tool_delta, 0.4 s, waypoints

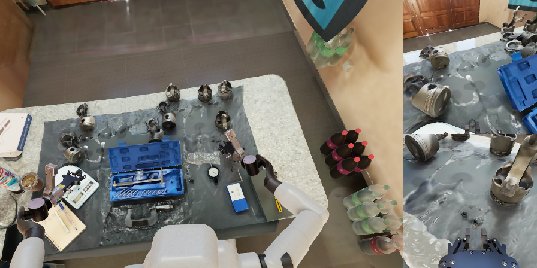R 96 1226 550, -44 58 69, 84 0 54, 20. L -619 1175 379, 22 56 80, 96 -1 -27, 10. Camera 1264, -1 89 45, 100 2 0

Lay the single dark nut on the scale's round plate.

R503502500500501500501 L477456495513498491495
